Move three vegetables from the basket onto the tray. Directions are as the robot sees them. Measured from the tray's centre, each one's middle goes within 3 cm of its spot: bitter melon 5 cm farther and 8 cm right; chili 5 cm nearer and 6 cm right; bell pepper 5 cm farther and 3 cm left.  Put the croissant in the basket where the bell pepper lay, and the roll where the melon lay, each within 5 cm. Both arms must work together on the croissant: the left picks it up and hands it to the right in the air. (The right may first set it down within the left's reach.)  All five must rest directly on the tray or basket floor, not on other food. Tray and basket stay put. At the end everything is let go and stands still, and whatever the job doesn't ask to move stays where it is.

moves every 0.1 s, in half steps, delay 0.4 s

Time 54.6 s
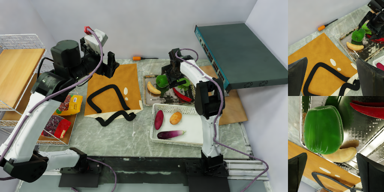C557 R529701409494591540534540415083 L464619375549528582583515445080

R478402371570494539494 L575652529495566576494
R482410371564494541490 L577644527497572572492
R488418370558496541494 L581634526495578566495
R491428388550498538492 L581634520493582562492
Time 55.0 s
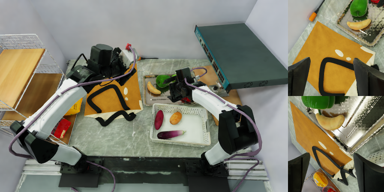C557 R527690386484577562534563430073 L476641382551550570560537430071

R494438402542498534500 L579636518489586561494
R491450434531498527500 L575640513487586557491
R492464456521498519500 L570640507482586553494
R495480486510502510500 L562622503482574543493
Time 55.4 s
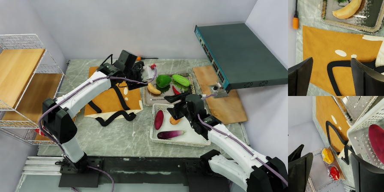C557 R525680356465548581522588457062 L490669389546574550514550414061

R500492502504504504500 L554604500482564535500
R502498510 L542570496485544521500
R502498510 L532544495489530513500
R502498510 L515522483488518507500
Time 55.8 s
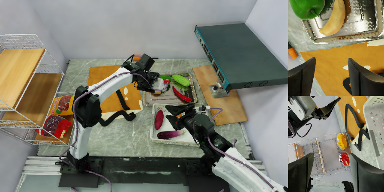C557 R523672343455528585511596474059 L502688395539586533473545415052

R502498510 L507510480490512504500
R502496508 L501510474488508503500
R500494506 L501510472488506503500
R500492504 L501510474488506503500
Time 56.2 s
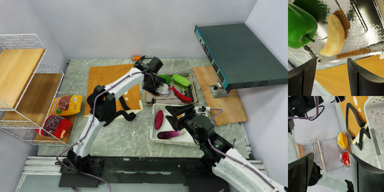C557 R523671342455527585510596475059 L511702399534592522449537423049

R500490504 L501510474488506503500
R498494500 L501508478490506502500
R498498500 L501508484492504500500
L500508492
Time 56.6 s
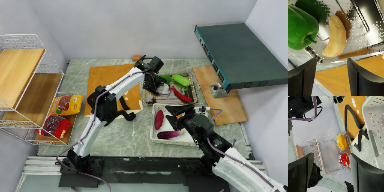C557 R523672343457528586510596474059 L511702400534592521447537424049

L500508498
L500504500
hold
L500496504
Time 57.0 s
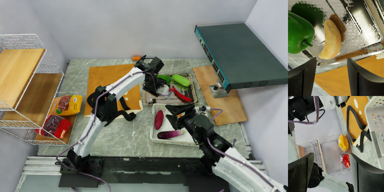C557 R523671344457526586509596475059 L512702397534593517444534424049

L500496504
L500496504
L500496504
L500496504
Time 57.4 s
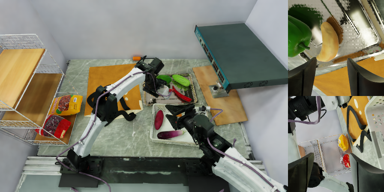C557 R523671344457526586509596475059 L512703396533593515444532424049

L500498504
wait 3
L492504510511496512500
L487510521519494521500
L491522526525494527500
L499536528527496531500
L509544524519498523500
L513544523515498513500
L509540522510498506500
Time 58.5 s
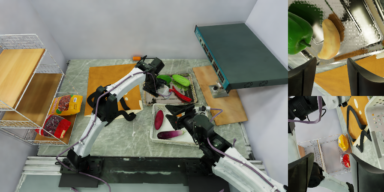C557 R523671344457526586509596475059 L511703397530594519444533424049

L505532520508498504500
L505530520508498502500
L501540516504498504500
L499538514504498506500
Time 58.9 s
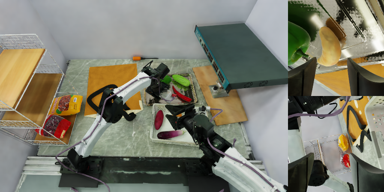C557 R523671344457526586509596475059 L513710399521595524440532427049

L497530512502498506500
L496516510504498504500
L496504510506498504500
L494500508506498504500
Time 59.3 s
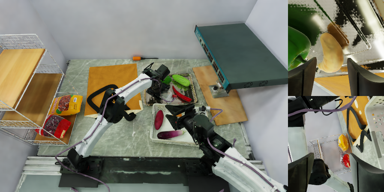C557 R523671344457526586509596475059 L514715400521594525440533427049

L494500508506498504500
L494500508504498504500
L494500508504498504500
L494500506
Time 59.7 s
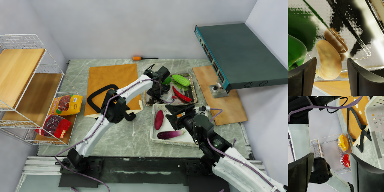C557 R523671344457526586509596475059 L515718401521595525440532427049

L496500504
L498500504502500502463
L500502502502500500463
L502502500500500500474
L502502500500500500483
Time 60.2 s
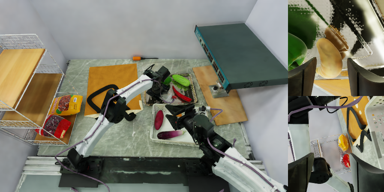C557 R523671344457526586509596475059 L514718401519595526440533427049

L500502498500500500483
L500502498500500500483
L500496498
L498494494498500500490
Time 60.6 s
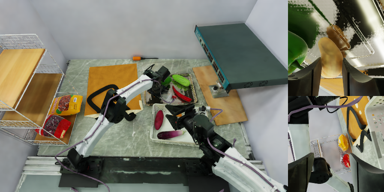C557 R523671344457526586509596475059 L514717402519594527440533427030

L500478496500500498490
L502462500502500496490
L502444500506500494490
L504426502510500490490
